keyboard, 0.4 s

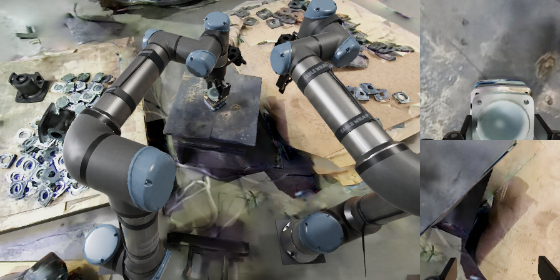R 300 704 631, 0 100 0, 79 0 61, 87. L 20 750 639, 0 100 0, 61 0 -79, 68. Camera 1011, 0 87 49, 100 0 0

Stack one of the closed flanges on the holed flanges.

L> r4 z20
